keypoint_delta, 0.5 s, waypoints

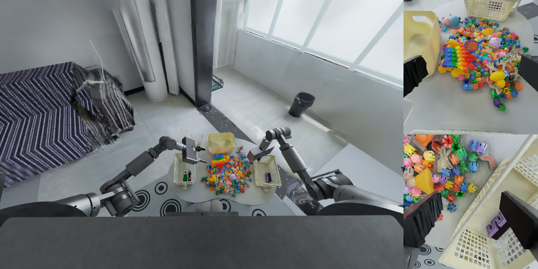R 382 893 488, 0 100 0, 91 0 41, 59. L 14 807 486, 76 65 8, 11 0 -99, 92. Base. Camera 1029, 0 77 64, 100 0 0

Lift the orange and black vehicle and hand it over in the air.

R416514552513499548490499455 L500500500501500495499500504 B500500500
